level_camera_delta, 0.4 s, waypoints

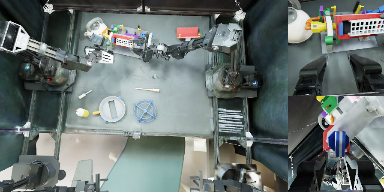R -67 900 450, -96 11 24, -9 72 -69, 31. L -188 928 425, 30 69 66, 94 -12 -31, 39. Camera 1016, 0 98 18, 100 0 0

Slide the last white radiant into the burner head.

R500500500500500500469 L492521506501491510501
